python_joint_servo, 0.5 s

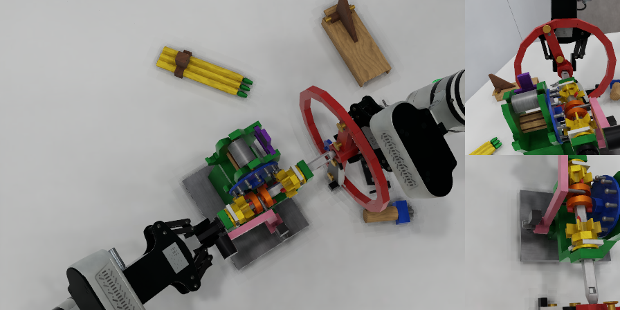R joints 64 77 -159 -64 -61 -43 83, 393 -109 104, 7 42 -90, 87 42 27, 26. L joints 15 -128 84 88 -73 -68 -249, 301 84 100, 50 -72 -48, -86 -43 -26, 16. Camera 165 64 935, 27 -3 -96, -11 -99 0
right.servo_j([1.109, 1.345, -2.771, -1.113, -1.073, -0.748, 1.453])
right.gripper.move(0.026)
left.servo_j([0.269, -2.237, 1.472, 1.542, -1.276, -1.186, -4.338])
left.gripper.move(0.016)

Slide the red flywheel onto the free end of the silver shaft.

right.servo_j([1.096, 1.356, -2.729, -1.136, -1.144, -0.759, 1.503])
right.gripper.move(0.000)
left.gripper.move(0.000)
